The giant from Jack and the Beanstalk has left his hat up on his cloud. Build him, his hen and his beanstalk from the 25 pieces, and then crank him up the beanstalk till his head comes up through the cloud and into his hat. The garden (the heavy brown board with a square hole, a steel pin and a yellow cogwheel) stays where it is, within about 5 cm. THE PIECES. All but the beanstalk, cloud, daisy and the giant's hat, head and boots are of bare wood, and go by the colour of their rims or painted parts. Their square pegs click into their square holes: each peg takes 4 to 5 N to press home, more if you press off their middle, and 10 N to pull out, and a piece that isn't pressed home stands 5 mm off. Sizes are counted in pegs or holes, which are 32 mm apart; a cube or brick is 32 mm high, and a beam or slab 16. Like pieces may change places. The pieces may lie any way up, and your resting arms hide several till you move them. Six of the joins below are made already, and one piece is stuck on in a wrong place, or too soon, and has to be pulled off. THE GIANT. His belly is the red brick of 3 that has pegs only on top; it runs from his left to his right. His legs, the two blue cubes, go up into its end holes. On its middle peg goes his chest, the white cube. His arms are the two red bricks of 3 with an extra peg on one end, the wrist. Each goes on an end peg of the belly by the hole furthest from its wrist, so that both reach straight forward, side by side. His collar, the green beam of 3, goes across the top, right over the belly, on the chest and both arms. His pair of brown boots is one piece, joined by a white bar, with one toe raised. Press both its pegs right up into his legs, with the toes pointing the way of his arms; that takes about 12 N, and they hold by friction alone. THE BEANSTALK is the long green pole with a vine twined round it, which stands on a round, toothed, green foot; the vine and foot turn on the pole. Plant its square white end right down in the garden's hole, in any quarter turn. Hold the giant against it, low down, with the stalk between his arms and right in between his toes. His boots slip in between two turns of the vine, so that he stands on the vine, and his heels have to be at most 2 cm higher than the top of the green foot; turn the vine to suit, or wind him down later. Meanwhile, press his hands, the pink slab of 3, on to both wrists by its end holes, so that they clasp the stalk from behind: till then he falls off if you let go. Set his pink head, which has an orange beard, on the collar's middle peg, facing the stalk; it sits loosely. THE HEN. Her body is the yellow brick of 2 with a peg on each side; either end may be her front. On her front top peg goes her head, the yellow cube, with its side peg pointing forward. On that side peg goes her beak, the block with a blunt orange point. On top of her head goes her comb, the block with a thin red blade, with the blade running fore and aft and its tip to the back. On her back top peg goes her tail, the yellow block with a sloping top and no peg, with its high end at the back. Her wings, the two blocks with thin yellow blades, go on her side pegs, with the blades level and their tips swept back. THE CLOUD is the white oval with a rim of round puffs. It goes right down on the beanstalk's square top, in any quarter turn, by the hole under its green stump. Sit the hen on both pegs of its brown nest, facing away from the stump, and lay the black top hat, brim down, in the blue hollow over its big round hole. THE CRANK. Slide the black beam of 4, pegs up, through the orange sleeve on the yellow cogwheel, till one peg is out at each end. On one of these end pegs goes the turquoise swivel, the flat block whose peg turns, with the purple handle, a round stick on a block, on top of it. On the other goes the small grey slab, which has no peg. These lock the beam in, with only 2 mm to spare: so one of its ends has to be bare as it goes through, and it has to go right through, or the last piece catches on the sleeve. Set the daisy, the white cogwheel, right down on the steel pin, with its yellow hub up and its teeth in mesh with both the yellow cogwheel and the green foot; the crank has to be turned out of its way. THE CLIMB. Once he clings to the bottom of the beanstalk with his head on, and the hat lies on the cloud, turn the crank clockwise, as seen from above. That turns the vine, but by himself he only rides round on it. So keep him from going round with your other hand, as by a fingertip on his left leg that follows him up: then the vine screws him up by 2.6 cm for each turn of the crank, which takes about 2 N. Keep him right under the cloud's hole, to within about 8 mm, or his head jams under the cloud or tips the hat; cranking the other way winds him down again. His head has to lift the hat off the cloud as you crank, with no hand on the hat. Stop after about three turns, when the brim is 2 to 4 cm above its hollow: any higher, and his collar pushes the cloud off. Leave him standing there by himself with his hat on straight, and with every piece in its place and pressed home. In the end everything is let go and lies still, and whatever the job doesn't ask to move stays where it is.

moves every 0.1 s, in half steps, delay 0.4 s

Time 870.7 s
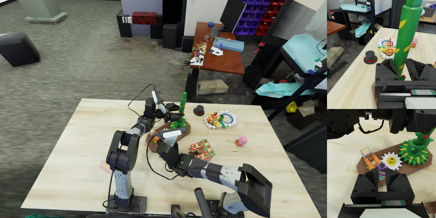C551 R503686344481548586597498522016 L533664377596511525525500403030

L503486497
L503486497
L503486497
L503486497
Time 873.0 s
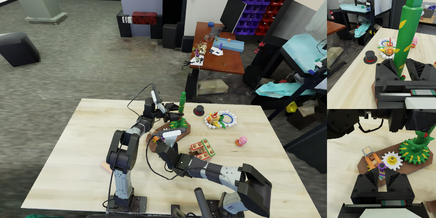C551 R502686344482549585598499522016 L532664378596511525525499403030

L505532495
L505532495
L505532495
L505530497
L507530498
L509530498
L509530498
L509530498
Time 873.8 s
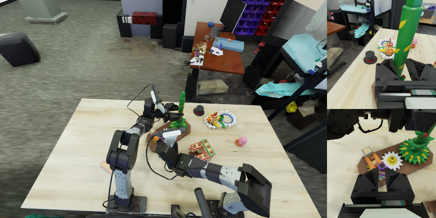C551 R502686344482549585598499522016 L532664377596510524525499403030

L509530498
L509530498
L508530500
L505526504
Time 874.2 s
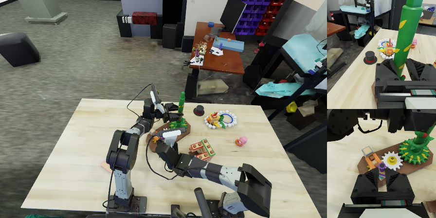C551 R502686344482549585598499522016 L532664377597509524525499403030

L504518501
L502508501
hold
hold
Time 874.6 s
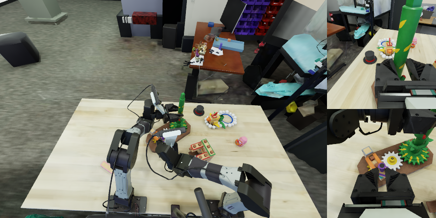C551 R502686344482549585598499522016 L532666377597509524524500403030

L500524500491498504490
L498546499482498505490
L498544499482498505490
L499542498482498505490
L499540498484498506520
L498538499484498504520
L499540496482500505525
L500538492482502505508
L496532484478504504500
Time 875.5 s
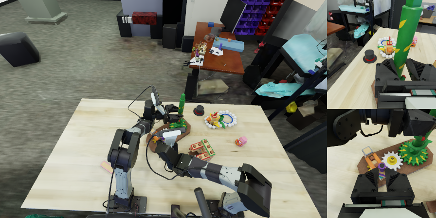C551 R502686344482549585598499522016 L532667377597509524524500403031

L491528479476506504500
L475508477472506503500
L460484472471504500500
L425458477464494496500
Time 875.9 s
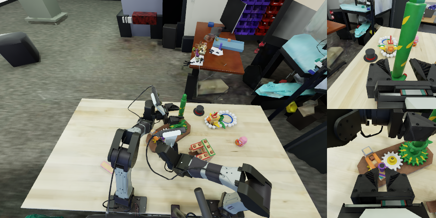C551 R502686344482549585598499522016 L532668378596510525525499403056

L398430478458486493500
L375420473449478488500
L364424466438474483500
L362442453427470478500
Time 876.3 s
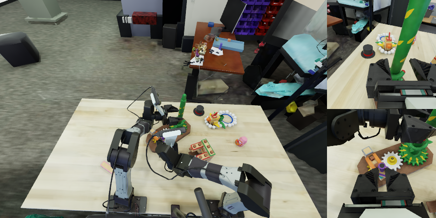C551 R502686344482549585598499522016 L529670377596513524525492404056

L364456445420468473500
L368462432416466466500
L373464421416464460500
L375470411417458454500
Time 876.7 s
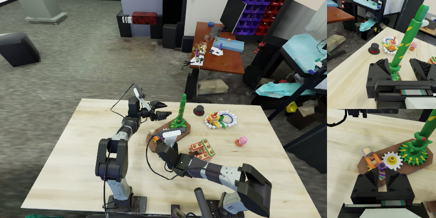C551 R502686344482549585598499522016 L508657378592512537539477411056

L378476410418452450500
L375498419424436454500
L371520433426424459500
L393566445428418474500
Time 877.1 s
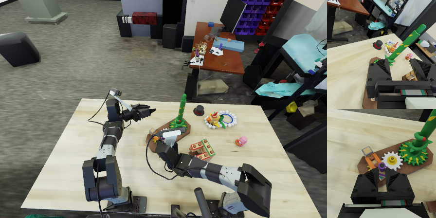C551 R502686344482549585598499522016 L484648371583514554552446434056

L414602457428418482500
L443642453427426492500
L457662446427430500500
L463668432429434509500
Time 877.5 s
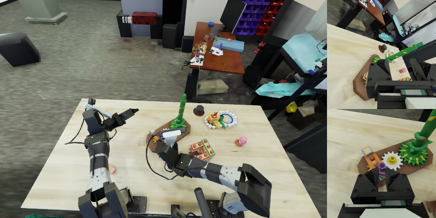C551 R502686344482549585598499522016 L461644361562518576558424471056

L457662417433436518500
L443650401437436526500
L436642389439438533500
L427630374441440540500
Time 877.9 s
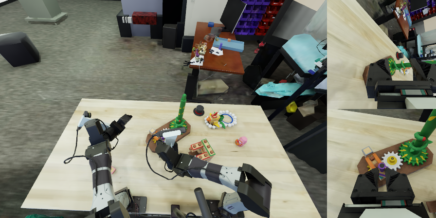C551 R502686344482549585598499522016 L453661356533542585560422515056

L422622364444440545500
L412606355446442551505
L406592347449444556505
L404570346454448562500
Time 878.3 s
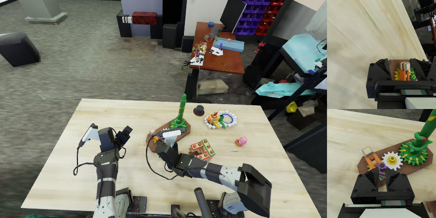C551 R502686344482549585598499522016 L448682345504566575561439550056

L404556346457452565500
L422546362463464556500
L439542377468472549500
L460534406474482534500
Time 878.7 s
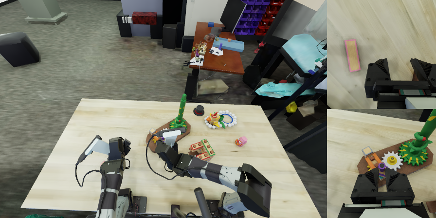C551 R502686344482549585598499522016 L439697328472577558559466574060

L473528426479488523500
L478516444484490514500
L482512453485492510500
L486510461485492508500
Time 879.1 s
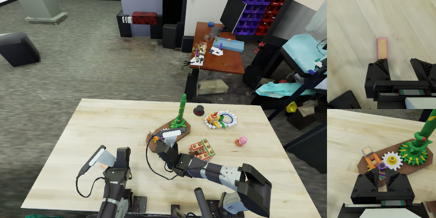C551 R502686344482549585598499522016 L431704313447573544554490583060

L486510461485494508500
L488510461486494506500
L488510461486494506500
L488510461486494506500
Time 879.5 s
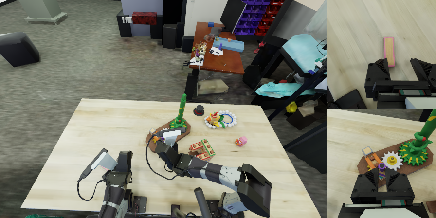C551 R502686344482549585598499522016 L429705310442570542553493585060

L487510463486494506500
L487510463486494506500
L487510463486494506500
L487510463486494506500
L487510463486494506500
L489510466486494506500
L494508471489496503500
L495506480491498502500
